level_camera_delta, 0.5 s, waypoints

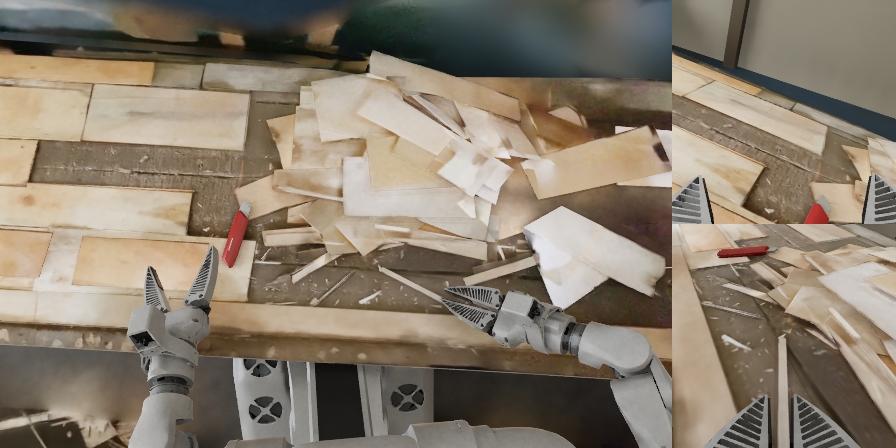R 238 1086 193, -72 58 38, 47 -1 88, 15. L -276 974 238, -10 40 91, 93 -29 23, 119. Camera 1151, 1 95 31, 100 -1 0

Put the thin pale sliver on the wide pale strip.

R481544513500500501502
